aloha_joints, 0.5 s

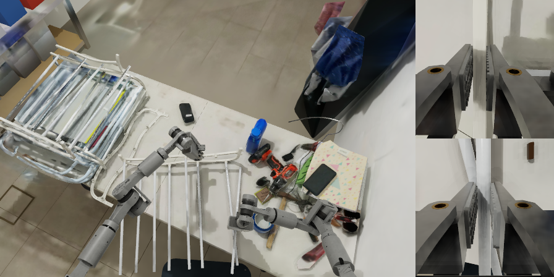R joints -41 88 43 -104 44 111 86, 323 -112 49, 10 -1 -99, -8 -100 0, 10. L joints 8 97 -57 -33 -56 79 41, 644 73 108, 16 -31 -94, -98 -13 -12, 10. Camera 74 31 1307, 49 1 -87, 6 -100 2
[0.141, 1.698, -0.995, -0.578, -0.969, 1.372, 0.721, 0.12, -0.723, 1.531, 0.756, -1.819, 0.764, 1.935, 1.502, 0.13]

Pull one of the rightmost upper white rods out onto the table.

[0.143, 1.696, -0.996, -0.576, -0.969, 1.370, 0.721, 0.00, -0.701, 1.505, 0.780, -1.737, 0.766, 1.886, 1.419, 0.00]
